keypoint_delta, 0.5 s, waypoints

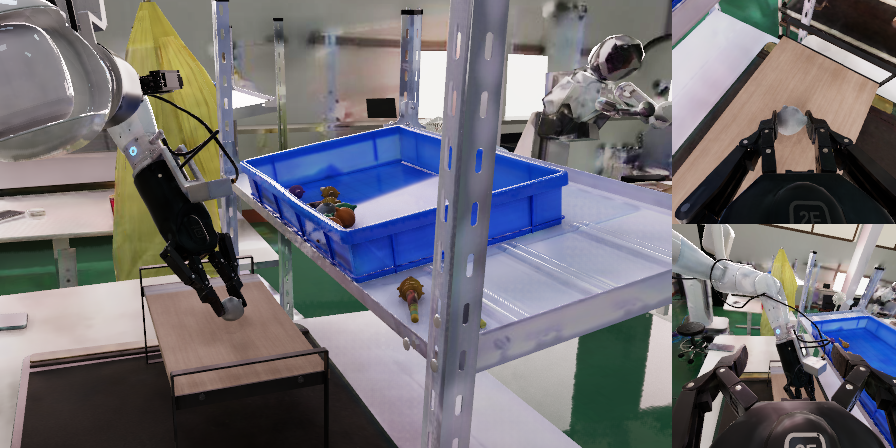R -251 76 809, -17 12 98, 97 -16 19, 94. L -152 386 926, 52 74 -43, -61 -4 -79, 33. Camera 620, 0 27 96, 100 0 0

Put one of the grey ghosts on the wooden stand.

L499523498492499491506500508
